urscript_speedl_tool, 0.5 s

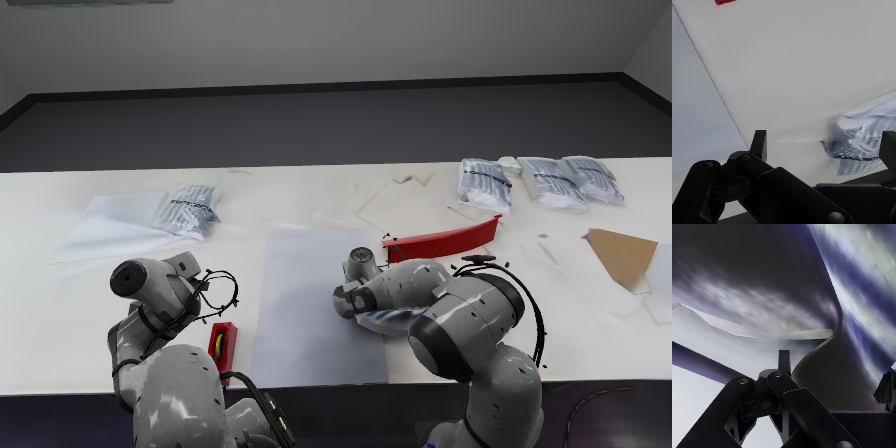R 56 1088 515, -3 100 0, -50 -2 -87, 59. L -462 792 454, -16 87 47, -96 -24 12, 89. Camera 1131, -1 76 65, 100 2 0

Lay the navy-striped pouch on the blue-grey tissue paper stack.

speedl(in_tool([-0.111, 0.037, 0.001, 0.00, 0.00, 0.00]), a=5) # right
rq_move(186) # right
speedl(in_tool([-0.001, -0.001, 0.001, -0.01, 0.01, 0.00]), a=5) # left
rq_move(0) # left
